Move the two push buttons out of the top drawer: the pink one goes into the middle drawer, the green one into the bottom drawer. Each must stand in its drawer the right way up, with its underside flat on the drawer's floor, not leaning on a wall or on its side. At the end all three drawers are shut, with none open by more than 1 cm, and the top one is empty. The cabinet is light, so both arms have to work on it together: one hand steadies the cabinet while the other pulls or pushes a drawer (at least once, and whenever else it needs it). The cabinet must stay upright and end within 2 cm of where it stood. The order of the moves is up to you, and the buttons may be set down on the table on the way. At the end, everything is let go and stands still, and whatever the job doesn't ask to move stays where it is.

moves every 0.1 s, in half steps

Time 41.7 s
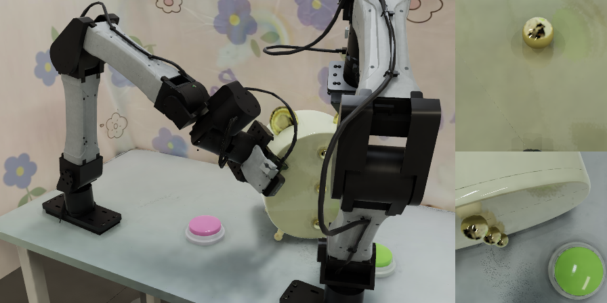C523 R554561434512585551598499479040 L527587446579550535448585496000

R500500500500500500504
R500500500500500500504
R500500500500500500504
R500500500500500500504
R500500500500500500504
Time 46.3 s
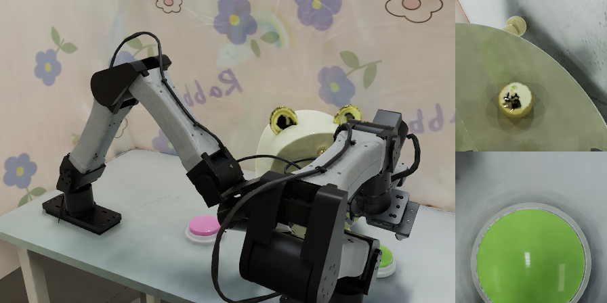C523 R568613427529585543583500445087 L535617440572545552449586496044

R502520496
R501514497
R501510497
R501508497
R501508497
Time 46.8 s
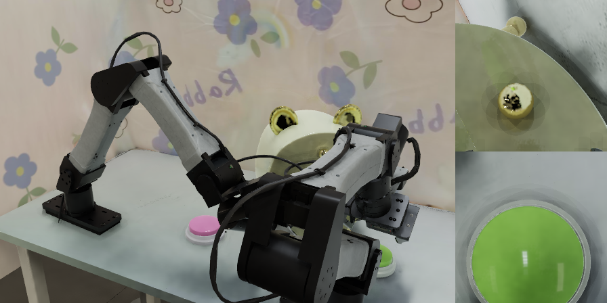C523 R568614426530585543583500444087 L535617440572545552449586496044

R499508498
R500506500
hold
hold
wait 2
R503516505
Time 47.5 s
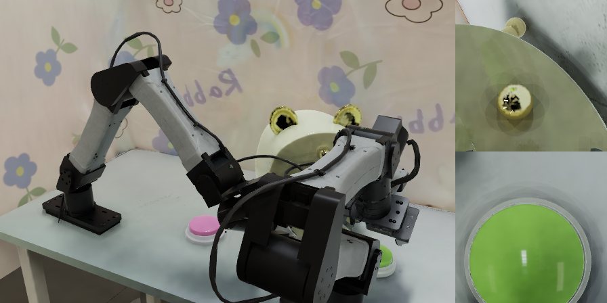C523 R568615426530585543583500444087 L535617440572545552449586496044

R506532513
R506546513
R505548511
R502536506495502503500
R501530504
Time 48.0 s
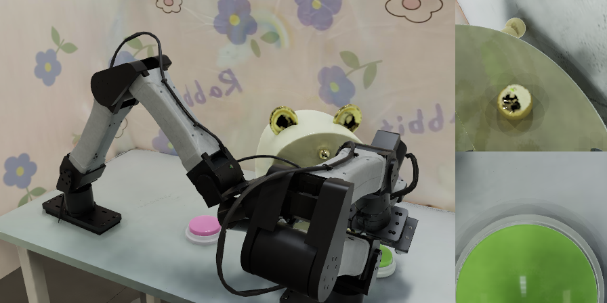C523 R570623430530584544583499444087 L535617440572545552449586496044

R502526506
R502524503
R501522502
R502520503
R501520502
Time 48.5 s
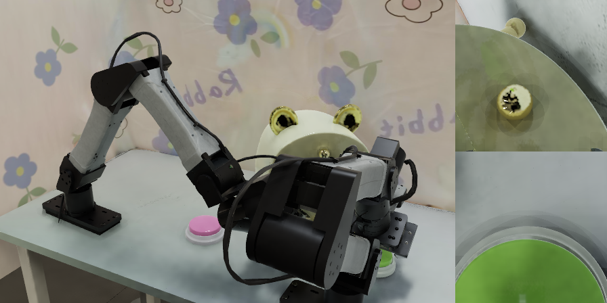C523 R571626431531584544583499444087 L535617440572545552449586496044

R501520502
R501518502
R501520502
R500516500
R499510498
